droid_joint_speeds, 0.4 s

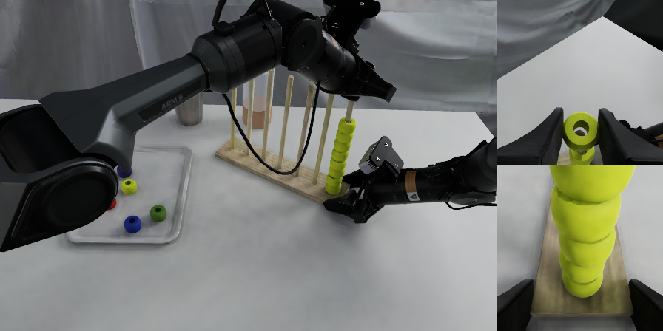R joints -15 131 -63 -89 -48 36, 432 -176 12, 39 72 -58, 87 -49 -2, 71. L joints -47 131 -130 -1 40 -3, 449 -162 235, 59 -57 -57, -69 -73 0, 27. Camera -62 -20 513, 74 3 -67, 5 -100 2

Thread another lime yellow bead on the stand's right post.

[0.00, 0.00, 0.00, 0.00, 0.00, 0.00, 0.37, 0.00, -0.02, 0.16, 0.00, -0.14, 0.00, 0.88]
